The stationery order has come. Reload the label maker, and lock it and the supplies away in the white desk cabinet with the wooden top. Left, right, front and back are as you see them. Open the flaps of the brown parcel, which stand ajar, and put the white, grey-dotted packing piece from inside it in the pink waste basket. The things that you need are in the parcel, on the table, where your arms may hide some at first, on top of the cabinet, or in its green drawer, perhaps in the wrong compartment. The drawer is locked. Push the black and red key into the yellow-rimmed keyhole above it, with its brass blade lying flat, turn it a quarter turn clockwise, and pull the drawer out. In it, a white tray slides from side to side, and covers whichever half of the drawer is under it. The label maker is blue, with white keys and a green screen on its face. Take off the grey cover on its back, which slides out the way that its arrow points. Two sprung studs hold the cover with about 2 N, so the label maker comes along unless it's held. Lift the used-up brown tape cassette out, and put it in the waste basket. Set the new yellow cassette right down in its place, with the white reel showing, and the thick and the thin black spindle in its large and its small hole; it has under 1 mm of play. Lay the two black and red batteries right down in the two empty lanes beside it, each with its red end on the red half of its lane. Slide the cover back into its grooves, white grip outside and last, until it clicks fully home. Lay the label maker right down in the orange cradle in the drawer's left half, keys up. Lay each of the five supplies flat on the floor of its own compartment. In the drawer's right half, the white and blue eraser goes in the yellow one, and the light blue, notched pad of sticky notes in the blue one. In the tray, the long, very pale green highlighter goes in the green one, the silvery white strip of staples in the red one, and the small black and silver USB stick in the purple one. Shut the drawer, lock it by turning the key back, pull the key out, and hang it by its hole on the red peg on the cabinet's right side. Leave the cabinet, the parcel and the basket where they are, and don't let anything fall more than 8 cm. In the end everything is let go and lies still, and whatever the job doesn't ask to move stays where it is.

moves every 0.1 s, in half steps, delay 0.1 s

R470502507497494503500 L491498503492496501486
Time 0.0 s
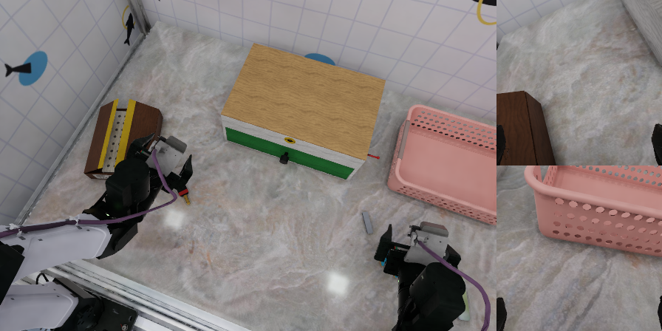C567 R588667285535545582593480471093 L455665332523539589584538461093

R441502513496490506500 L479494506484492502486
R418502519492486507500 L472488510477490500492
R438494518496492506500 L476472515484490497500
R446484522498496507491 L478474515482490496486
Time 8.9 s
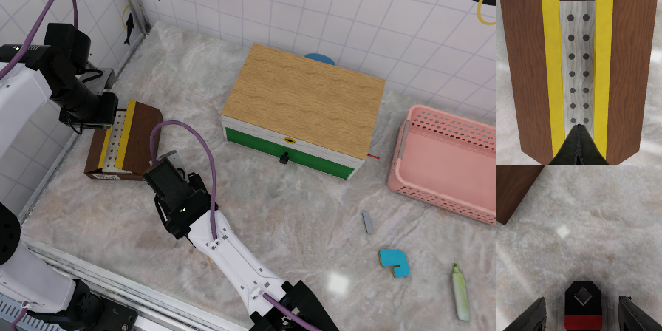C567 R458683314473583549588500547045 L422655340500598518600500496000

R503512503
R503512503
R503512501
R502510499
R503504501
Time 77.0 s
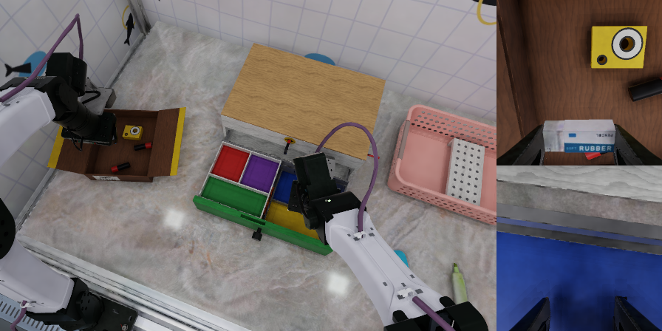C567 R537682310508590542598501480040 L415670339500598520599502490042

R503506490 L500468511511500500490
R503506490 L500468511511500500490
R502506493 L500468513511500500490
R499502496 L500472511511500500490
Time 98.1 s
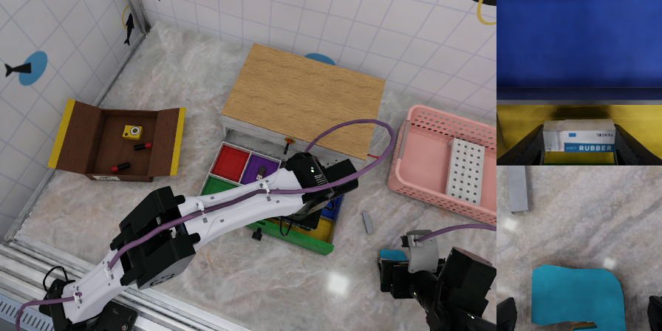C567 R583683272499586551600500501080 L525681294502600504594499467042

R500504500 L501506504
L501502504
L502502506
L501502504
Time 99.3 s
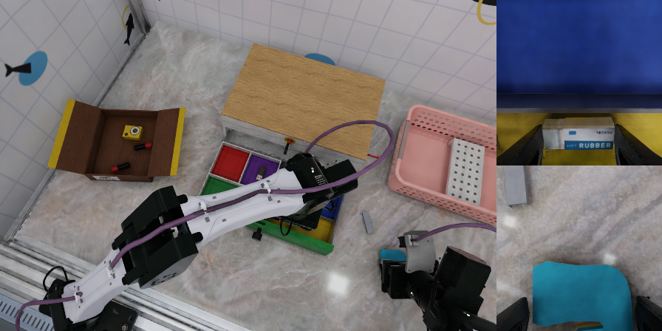C567 R582684272500587550600500500057 L525683295502600504594499467053

R501498502500500500490
R501498502500500500490
R501498502500500500490
hold
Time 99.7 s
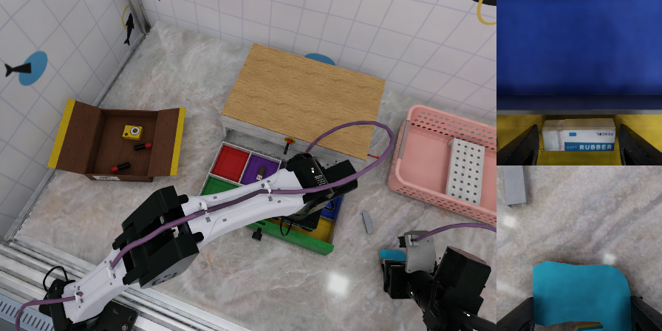C567 R582684272500587550600500500057 L525683295502600504594499466050

R503468509511500496490
R505438515521500492490
R506436517521500492490
R506414523528500490490 L503478501503500497500
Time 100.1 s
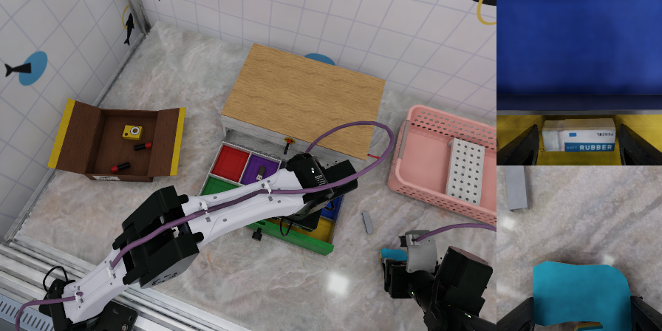C567 R583682272501585552600499500057 L525683295502600504594499466050

R504406524532500488490 L506460504505500492500
R481412537523504494490 L508434505508500486500
R460422547515510499490 L513408506510500479500
R446442550506512504490 L515390507513500476500
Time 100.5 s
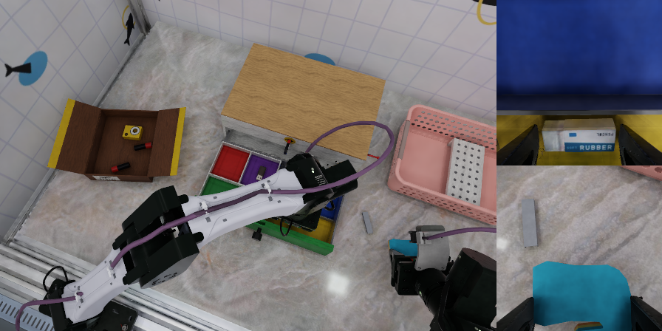C567 R582670277505578562600495500057 L525683295502600504594499466050

R444458544501518508490 L511374513516500473489
R447474541495524510490 L505372515518498472489
R441484543493524511490 L500380517519498476494
R439488543493526511490 L470408528519498482480
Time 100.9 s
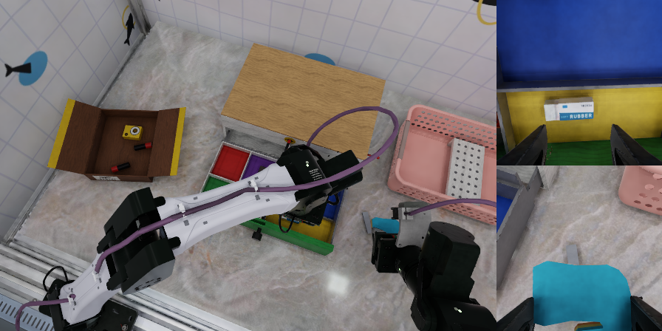C567 R570663286504578563600498497057 L527670296512599509594492466040

R441488543495528510490 L442432538519498487480
R444488544495528510490 L423446547520498491489
R468492529498524507490 L452450543519498487500
R468494529498524505490 L461450544522500484488
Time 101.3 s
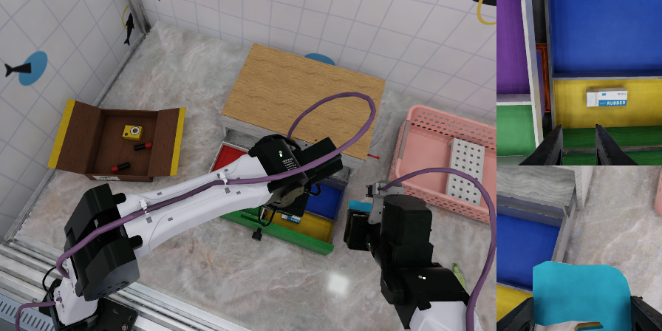C567 R559661294504580560599503489057 L517665300511599513594494467020

R460496531498524505490 L457456541522504484488
R442494547499522504490 L437462542520502486494
R457494533501518504490 L457456539520502486500
R462498531501520504490 L460456542520502486493
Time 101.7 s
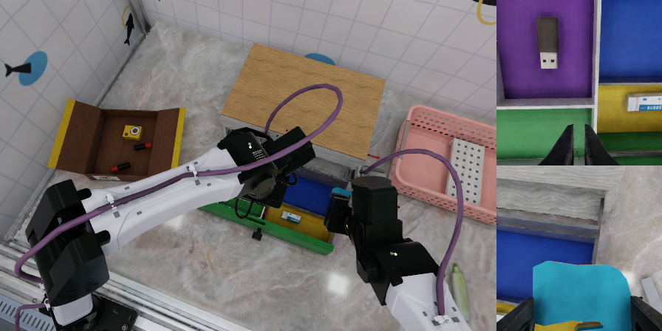C567 R550661300506580559598506481057 L506664305511598517594495467007

R461500533501522504490 L457462541520504486493
R448502549503522503490 L437470542519502489500
R457502533503516501490 L452466537519500489500
R470510524500516500490 L455464540520502486500
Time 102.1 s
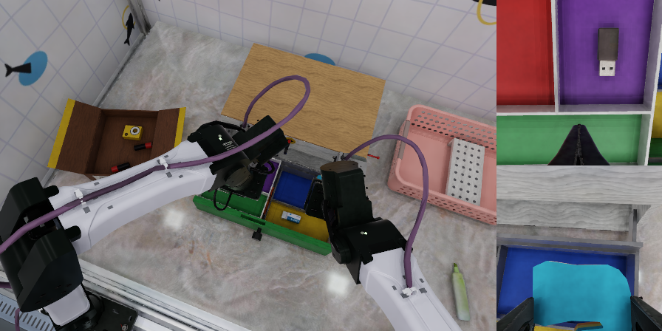C567 R540662308508580559596510474057 L495664310511597521595496468000

R482518519500516500490 L455466540520504486500
R475524526499516498490 L437474542519504489500
R481522518499512498490 L454470536519502489500
R489526506497508497490 L457470535519504489500
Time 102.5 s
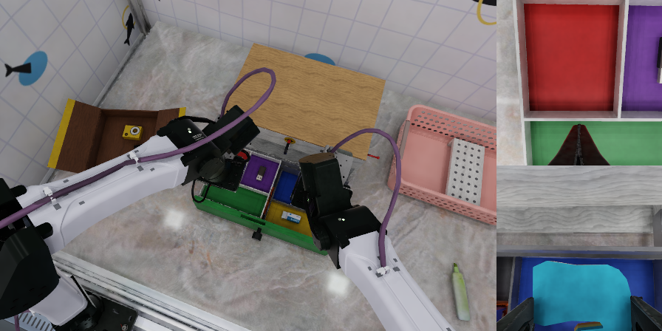C567 R536665311510581558594510469057 L484665315510596524595498469000

R504532499494508494490 L455472535519504489500
R509540497491506493490 L445476537519504489500
R509538497491504493490 L452476537517502489500
R508538493491504493490 L477488523512504491500
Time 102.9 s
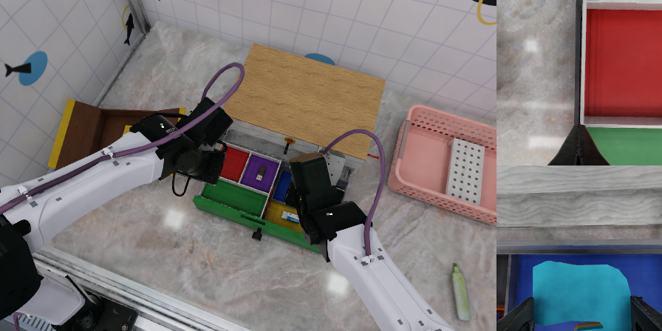C567 R536671311512583554594508467057 L474666319509596527595499469000

R508534493491504493490 L498498513508506493500
R508536493491504493490 L505508507504506494500
R506534494491502493490 L502514506502504495500
R506528494494502494490 L501518504501502496500
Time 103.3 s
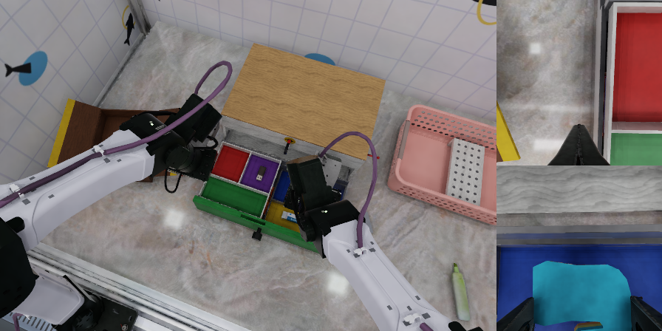C567 R536675310513585551594505466057 L472666321509596528594500467000

R507522495495502493490 L505522502499502496500
R507520495496502495490 L506522500499502496500
R507522495495502493490 L506520500499502496500
R507522495495502493490 L506518500499502496500
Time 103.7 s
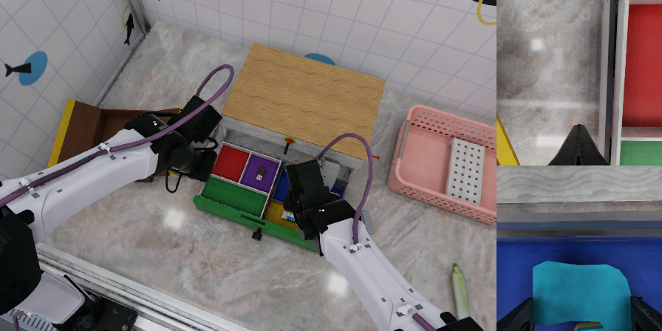C567 R536678309514586549594504466057 L472669321507596525594501467000

R507522495495502493490 L506518500
R505514496496502495490 L507512502
R506508498 L509508501502500493500
R506504498 L510504503502500493500
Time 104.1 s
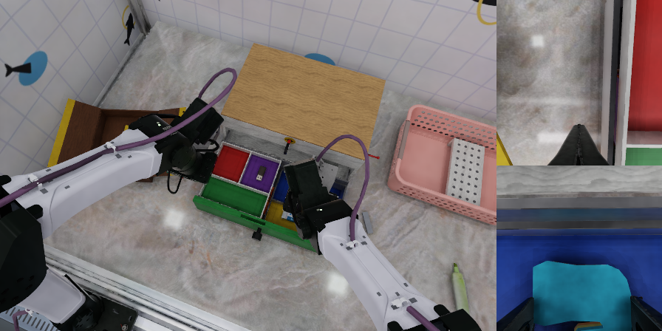C567 R536681309515587547594502466057 L471671320506597524594502466000

R506504498 L510502503502500493500
R506504498 L509502501502500493500
R506504498 L510500503504500492500
R506504498 L507498502502500493500
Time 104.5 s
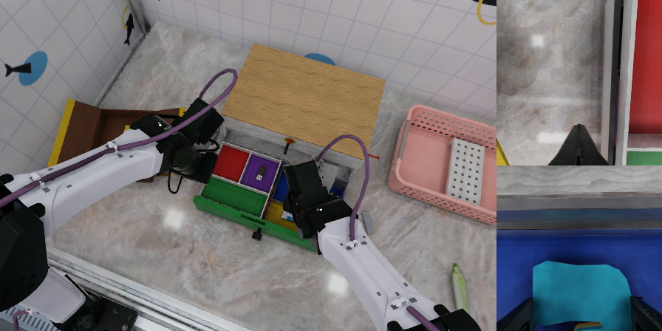C567 R536681309515587547594502466057 L471672321506597524594502466000

R504504499 L504498501
L503494501
L503494501
L500494500
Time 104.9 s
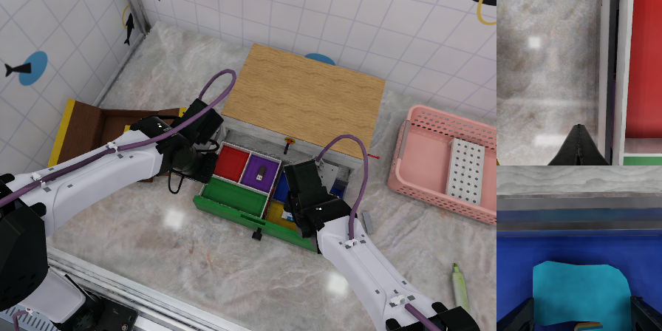C567 R537682309517587546594500465057 L472673321508597524594500466000

L500494500
L500494500
L500494500
L500494500
L500494500
L500494500
L500494500
L500494500
hold
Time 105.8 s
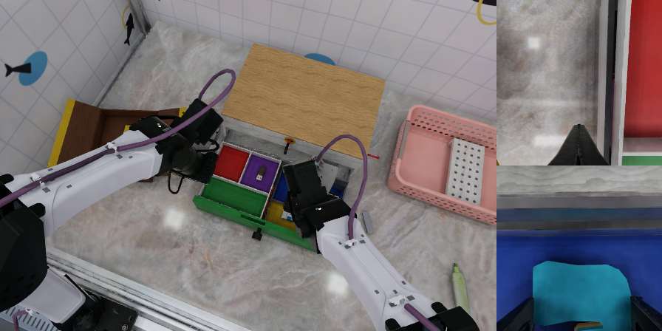C567 R537682309517587546594500465057 L472672321509597524594500466000

hold
hold
hold
R500500500500500500514
R499500498500500500509
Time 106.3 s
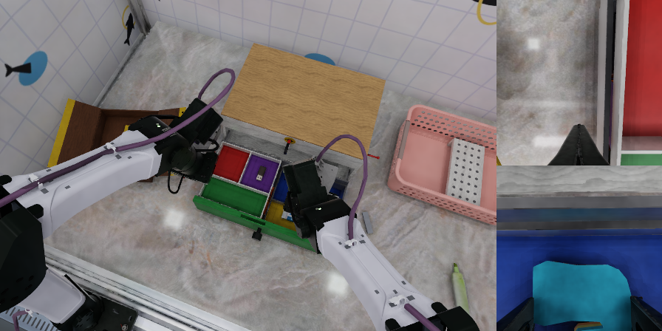C567 R537682309517587546594500465060 L472672321509597524594500466000

R500500500500500500506
hold
hold
hold
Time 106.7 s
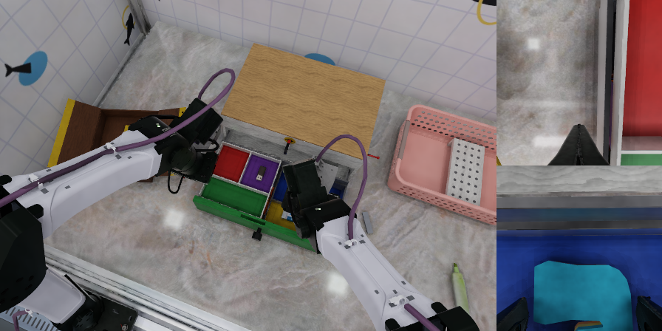C567 R537681309517587546594500465066 L472672321509597524594500466000

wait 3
R499480503505500502500
R498458507510500503500
R497428510517500506500
R497400514524500508500
R495386515529500509500
R505376502526494508500 L518500496
R518380485521490505500 L535500490
R520410478514488503500 L536500489
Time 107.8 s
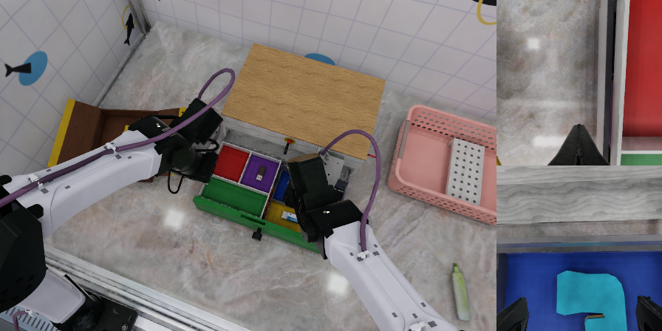C567 R536669311514582555594507466066 L473672321509597524594500466000

R534436454502480499500 L541500489
R547460436492472495500 L540504492
R555468418485466493500 L540506494
R540468434488470496500 L534510494
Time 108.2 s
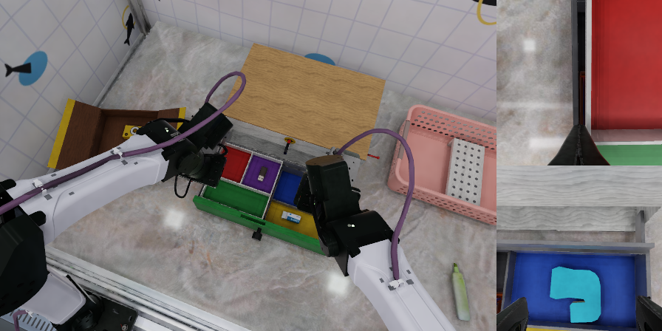C567 R543659305511582556596506472066 L478670318511596525594498466000

R536464434492466496500 L535516491
R535468428492462496500 L537522491500498506500
R545470413490460497500 L545522488500498506500
R535468432493466498500 L537522491499498504500
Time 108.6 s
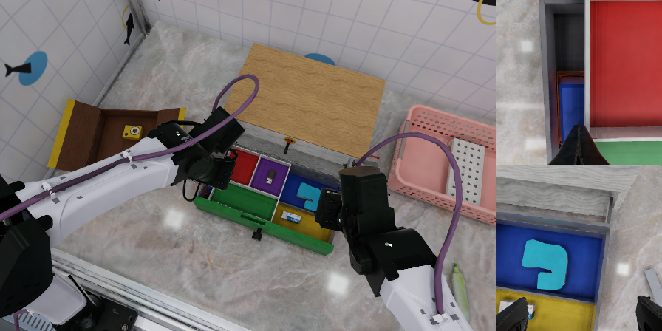C567 R550655296507584553599502484066 L484670316512596525594498465000

R529468434496464499500 L537522491499496504500
R529474428496460499500 L539522490499496504500
R539474414496458499500 L548522487500498506500
R529474428498464501500 L540522488500498506500
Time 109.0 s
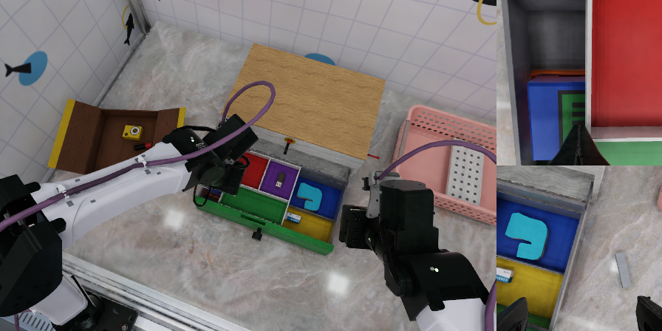C567 R558651288502586551600500495066 L489671313512596525594497466000

R523470430503460501500 L538520488500498506500
R522476426503458501500 L536520489500496506500
R532476414503456501500 L545518488500498506500
R519478429503462501500 L538520488498498507500
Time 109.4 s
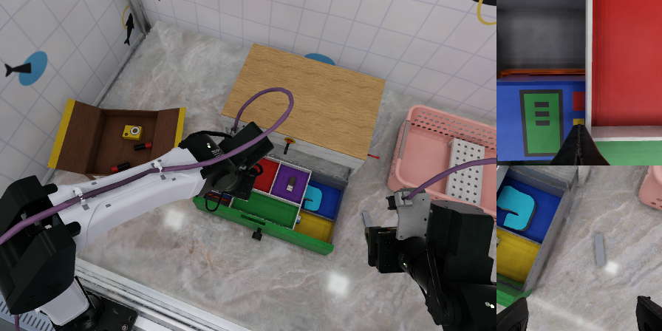C567 R566646279497586552600499507066 L495671311512596525594497466000

R496486453503468503500 L547520483498498507500
R479498471501474504500 L551520482500498506500
R478502480502480506500 L544520482500498506500
R481500483502484506500 L542522481500498506500
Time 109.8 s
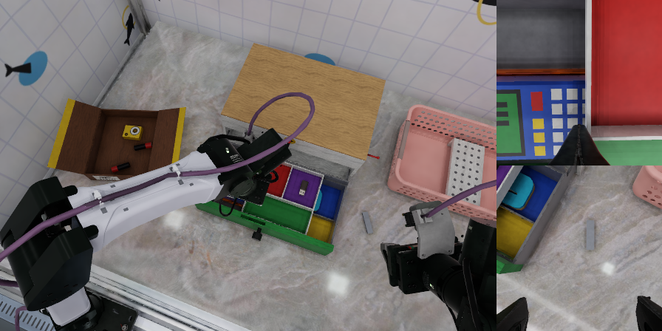C567 R568644275494586551599498515066 L501671309512596525594497465000

R482498485504488505500 L536520487500496506500
R484498487504488505500 L535522490501496508500
R487496488503492503500 L533522490501498508500
R493494492503494503500 L526522490501498508500
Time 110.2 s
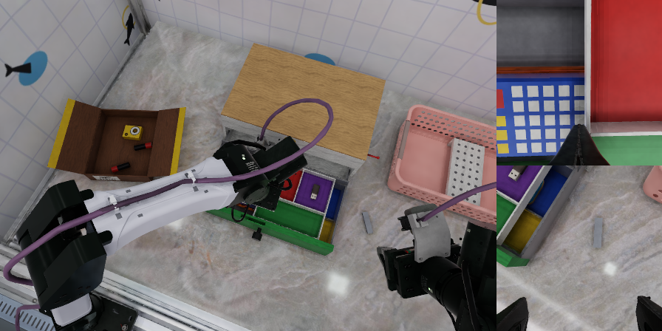C567 R567645274490586551598500519066 L507670306513596525594496466000

R497496497 L523522492501498508500
L521522492501498508500
L521524494501498508500
L521524494501500508500
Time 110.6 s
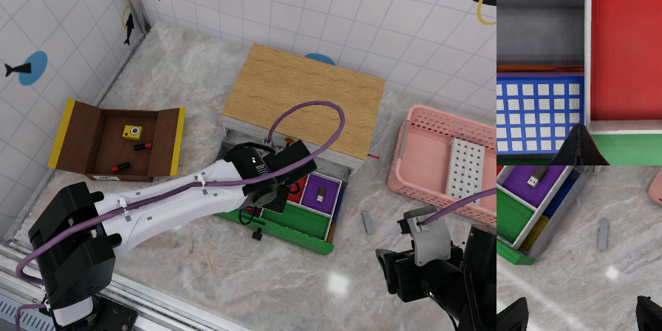C567 R566644273488585552598500522066 L510670305512596524594496466000

L518524496501500508500
L512524498503500508500
L508524499503500508500
L506524500503500508500
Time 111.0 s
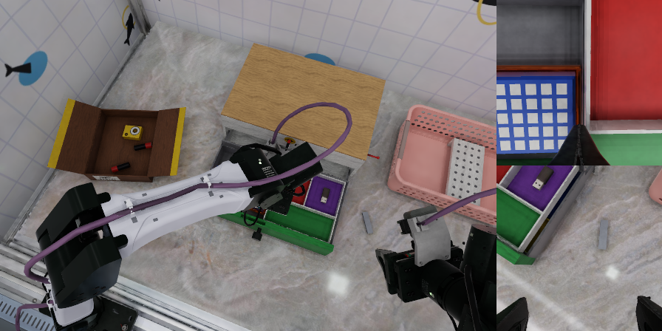C567 R566644273488585552598501522066 L512670304512596524594497466000

L506526500502500506500
L506526500500500506500
L506522500500500506500
L504514501
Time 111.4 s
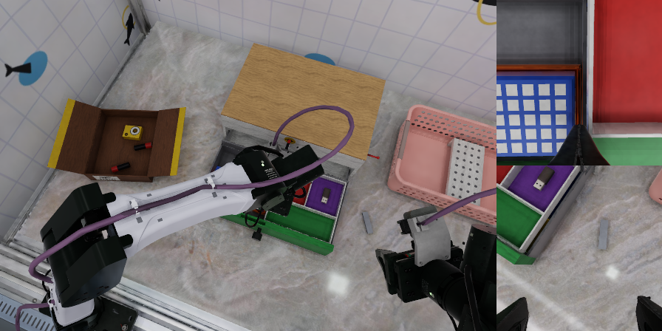C567 R566644273488585552598501522066 L512672304510596524594499466000

L504504501
L504498499
L504498499
L504500499
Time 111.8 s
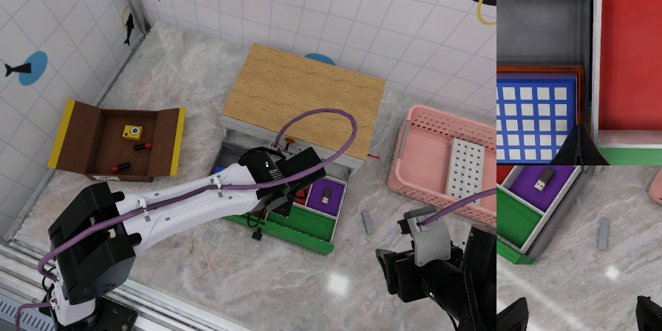C567 R566644273488585552598501522066 L512673304508597525594501467000

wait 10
L498454501
L492410501
L486408503500512500514
L475426503499524503508
L458460501495538508509
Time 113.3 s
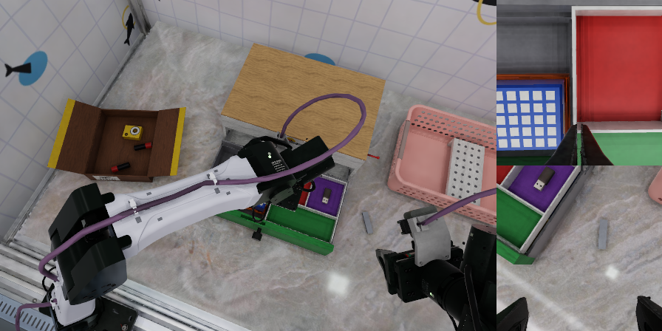C567 R566644273488585552598500522066 L516664305512596525593497463010

L456470501495548510500
L459470511498554505510
L458470513499556503507
L457472511500558500510
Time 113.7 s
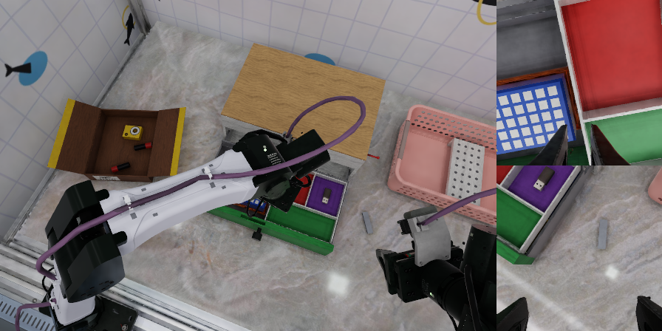C567 R566644273488585552598500522066 L513664305514597518582499443018

L458478509502560499507
L462482507504560499511
L467482510505560496507
L472480512506560494510
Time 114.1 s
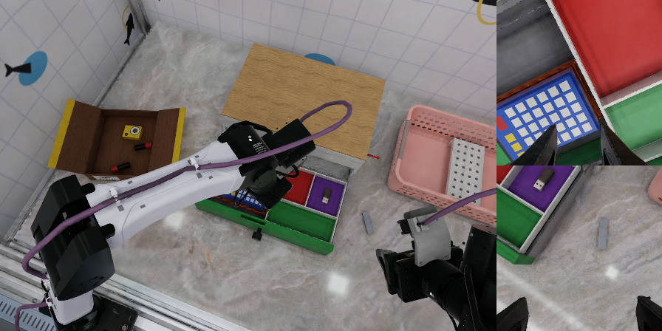C567 R566644273488585552598500522066 L509665306516598512565498424031

L473478514507560491507
L473476514509560488511
L472476512510560488507
L474476511510560486510
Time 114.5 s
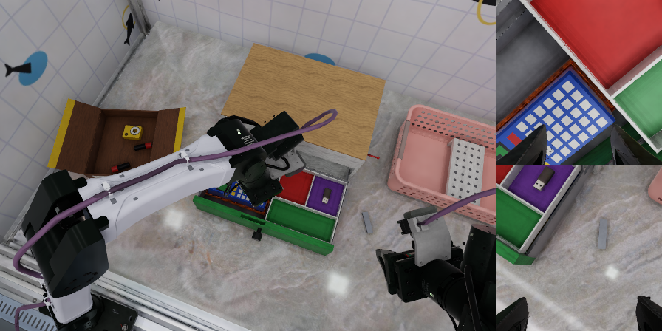C567 R566644273488585552598500522066 L507666307521597507542497409043

L476478511512560485507
L477478513513560484511
L476480511513560484507
L476478511515560484510
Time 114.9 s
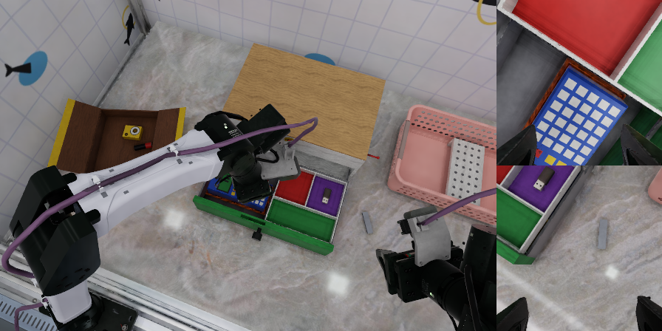C567 R566644273488585552598500522066 L505666308526596503520498402055

L476478511517560481507
L476476509518560481511
L476476509518558481507
L478476510520558480510
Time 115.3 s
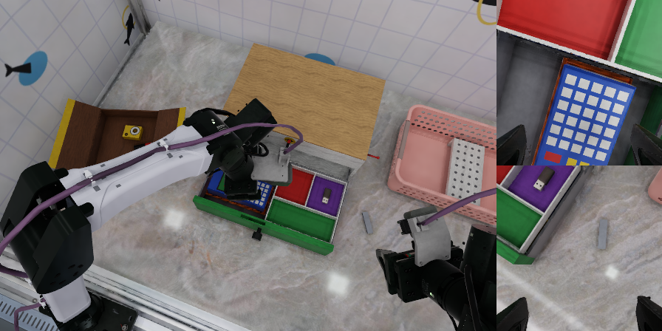C567 R566644273488585552598500522066 L503667310532595499493502400068

L477478508520558480507
L481478505515542484500
L484476502512528485500
L487474500509516488500
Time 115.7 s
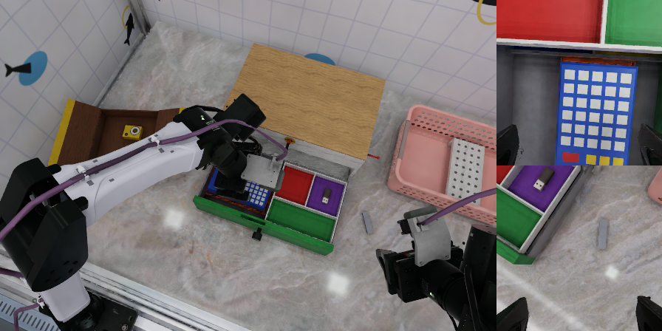C567 R566644273488585552598500522066 L501668311537593497471508405076

L487474498505510492500
L485474499505506492500
L483474500504504492500
L485478501504502494500
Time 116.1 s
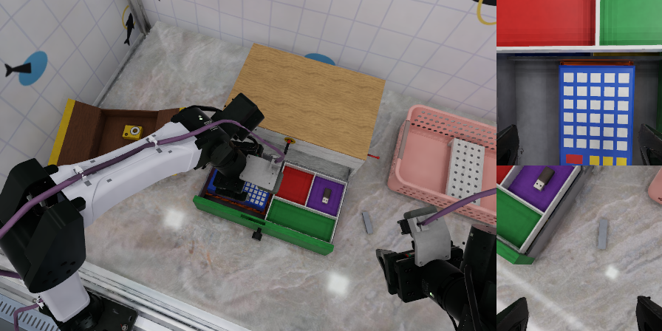C567 R566644273488585552598500522066 L501667311539592497467511406076

L492486503
hold
L499506496
L499506496
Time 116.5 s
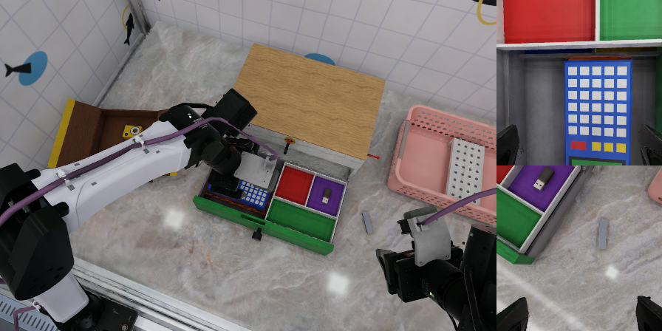C567 R566644273488585551598500522066 L500664312542591498466513407076

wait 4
L498526501493500505500
L496544499490500508500
L496550499489500510500
L493562498485500512500
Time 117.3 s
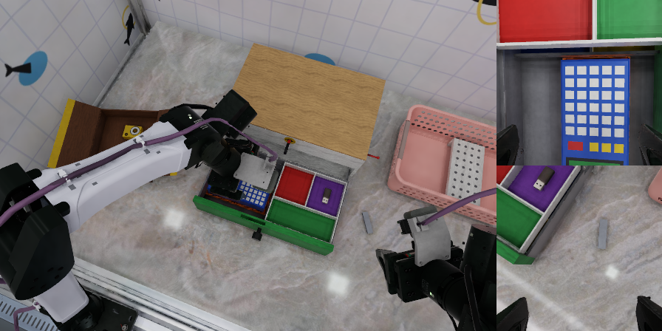C567 R566644273488585551598500522066 L500665311541591497466512407076

L492564496486500514500
L492556496487500511500
L492548496489500510500
L493544498491500510500
